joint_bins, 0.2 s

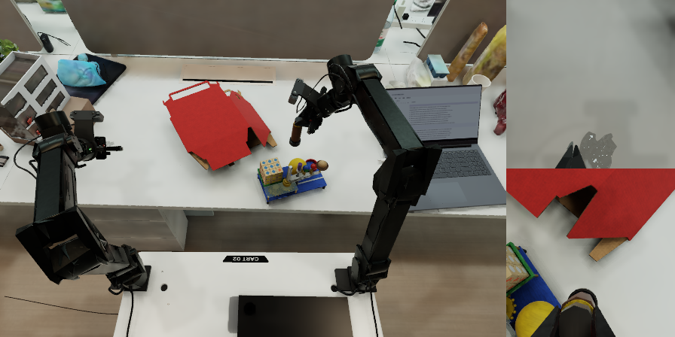R joints 11 107 104 -65 -30 -55, 406 -142 197, 19 54 -82, 94 -33 0, 22. L joints 29 74 58 -37 18 22, 329 421 162, 64 -1 -77, -1 -100 0, 0. Camera -177 4 869, 53 -1 -85, 0 -100 2

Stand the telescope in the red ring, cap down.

121 123 116 131 125 120 26 128 128 128 128 128 128 0
